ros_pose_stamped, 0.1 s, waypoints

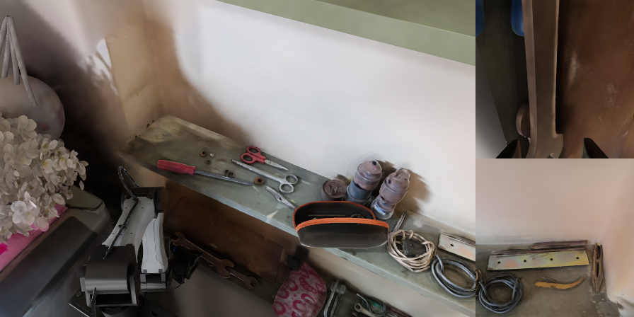R 276 -352 761, 84 1 -54, 0 -100 -2, 98. L 311 389 57, 75 -19 -63, 64 -3 77, 33. Camera -118 8 1149, 60 32 -74, 48 -88 1
right_pose: {position: {x: 0.2759, y: -0.3525, z: 0.7613}, orientation: {x: -0.877, y: 0.003, z: -0.481, w: 0.010}}
right_gripper: {position: 0.0981}
left_pose: {position: {x: 0.3106, y: 0.3895, z: 0.0572}, orientation: {x: 0.674, y: 0.600, z: 0.242, w: 0.356}}
left_gripper: {position: 0.0335}

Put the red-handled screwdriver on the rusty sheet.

right_pose: {position: {x: 0.2758, y: -0.3524, z: 0.7613}, orientation: {x: -0.877, y: 0.003, z: -0.481, w: 0.010}}
right_gripper: {position: 0.0982}
left_pose: {position: {x: 0.2882, y: 0.3827, z: 0.0929}, orientation: {x: 0.680, y: 0.601, z: 0.244, w: 0.342}}
left_gripper: {position: 0.0341}
